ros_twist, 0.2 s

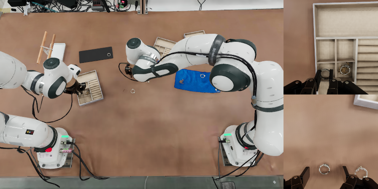R 402 52 14, 0 0 -100, -16 -99 0, 68. L 282 415 41, 0 0 -100, 29 -96 0, 21. Camera -113 14 1035, 35 1 -93, -1 -100 -1

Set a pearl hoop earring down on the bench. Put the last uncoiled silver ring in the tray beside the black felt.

right_twist: {linear: {x: 0.001, y: 0.002, z: -0.002}, angular: {x: 0.00, y: 0.00, z: 0.00}}
right_gripper: {position: 0.068}
left_twist: {linear: {x: 0.000, y: 0.000, z: 0.000}, angular: {x: 0.00, y: 0.00, z: 0.00}}
left_gripper: {position: 0.000}
